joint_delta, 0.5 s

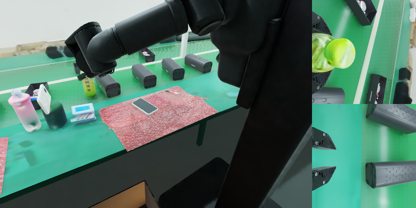R joints -18 -110 50 -145 -116 7 -40, 333 -346 163, 49 -2 -87, -4 -100 0, 34. L joints -52 61 -74 -86 93 1 40, 630 437 121, 81 28 -52, 33 -94 1, 64. Camera -377 595 552, 70 -45 -55, -54 -84 0

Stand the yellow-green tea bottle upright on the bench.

R500500500500500500500501 L491520505470512516513459
